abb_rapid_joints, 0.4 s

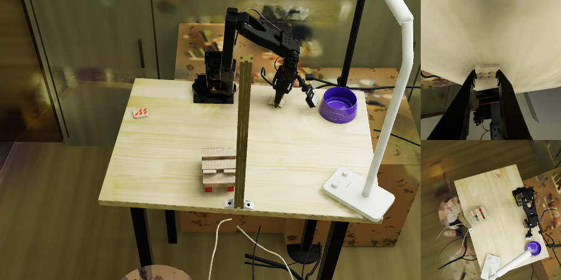R joints -85 3 30 64 -104, 19 159 13, -2 -13 -99, 93 -37 3, 23. Camera 1051 28 991, -67 -2 -74, -3 100 -1
MoveAbsJ [-85.2,3.1,29.5,64.2,-104.3], vmax, fine, tool0;
g_MoveTo 23.2;

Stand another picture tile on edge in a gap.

MoveAbsJ [-83.7,-3.3,26.0,72.9,-104.2], vmax, fine, tool0;
g_MoveTo 18.1;
